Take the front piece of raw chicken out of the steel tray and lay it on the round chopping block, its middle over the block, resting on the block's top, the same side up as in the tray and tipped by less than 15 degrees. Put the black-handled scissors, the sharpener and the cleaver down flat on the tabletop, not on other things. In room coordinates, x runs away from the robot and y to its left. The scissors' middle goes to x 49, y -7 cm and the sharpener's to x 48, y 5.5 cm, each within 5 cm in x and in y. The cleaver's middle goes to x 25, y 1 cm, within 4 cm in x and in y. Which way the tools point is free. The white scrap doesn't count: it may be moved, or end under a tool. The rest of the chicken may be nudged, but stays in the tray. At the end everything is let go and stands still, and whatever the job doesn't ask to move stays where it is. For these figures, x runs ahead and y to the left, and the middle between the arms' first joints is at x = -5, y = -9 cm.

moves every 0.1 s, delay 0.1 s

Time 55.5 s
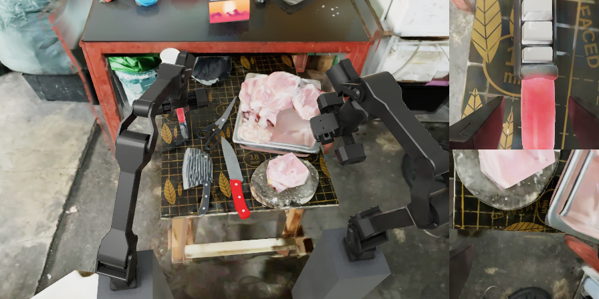C554 R571690394491597524477475594085 L464724455490593535597501524043

L486460478502501501500
L476464467504502501500
L470468461505502501500
L470468461505502501500
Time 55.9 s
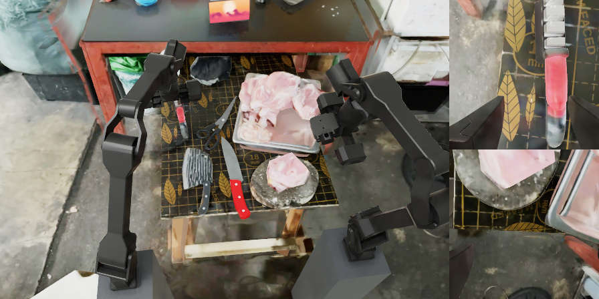C554 R571690394491597524477475594085 L456709444490591539598501522043

L471468461504502501500
L471468461504502501500
L471468462505502501500
L472469462505502501500
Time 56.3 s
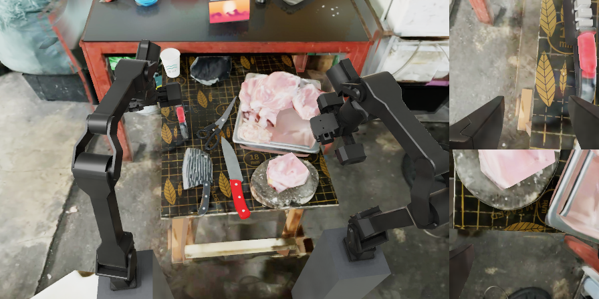C554 R571690394491597524477475594085 L445696429491589545598501519043

L478475469503501501500
L483481477502501501500
L492491488
L497497496
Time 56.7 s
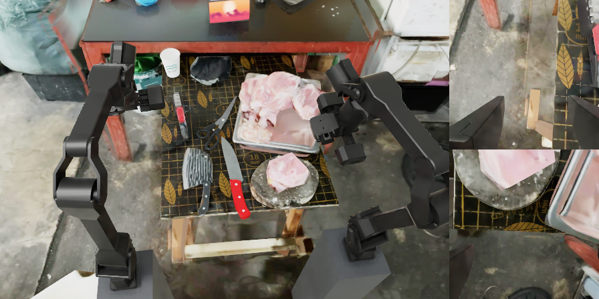C554 R571690394491597524477475594085 L437687419490587549598501518043

hold
hold
hold
hold
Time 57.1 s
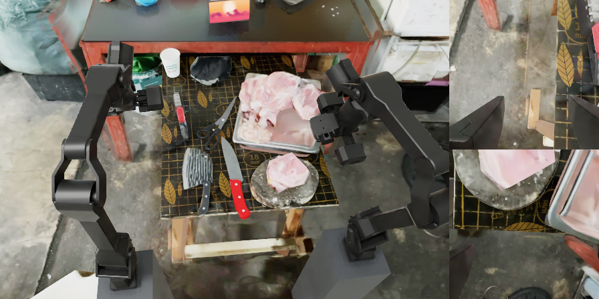C554 R571690394491597524477475594085 L438687419491587549598501517043

hold
hold
hold
hold
